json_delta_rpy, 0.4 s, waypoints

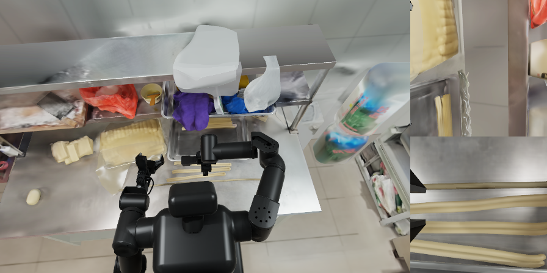R 374 -57 90, 3 5 -100, 100 -2 2, 31. L 459 223 182, 95 -14 -27, -15 -99 1, 107. Camera -159 -40 1373, 51 -2 -86, -6 -100 -1

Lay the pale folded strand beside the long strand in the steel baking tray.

{"right": {"position": {"x": 4.4, "y": 12.4, "z": -23.9}, "rotation": {"roll": -3.1, "pitch": 1.6, "yaw": 4.2}, "grip": 0.25}}
